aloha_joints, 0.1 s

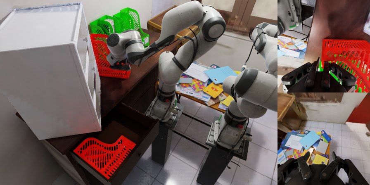R joints -1 -63 -10 -164 -6 127 -5, 349 -270 384, 46 3 -89, 1 -100 -3, 89. L joints 120 -48 1 -162 -35 104 -67, -6 513 310, 54 18 -82, -31 95 0, 20. Camera -854 -80 1047, 61 37 -70, 48 -87 -4
[2.087, -0.837, 0.016, -2.834, -0.608, 1.807, -1.171, 0.22, -0.010, -1.105, -0.179, -2.857, -0.097, 2.225, -0.096, 1.00]

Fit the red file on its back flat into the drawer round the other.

[2.079, -0.822, 0.019, -2.827, -0.617, 1.804, -1.157, 0.22, -0.010, -1.105, -0.179, -2.857, -0.097, 2.225, -0.096, 1.00]
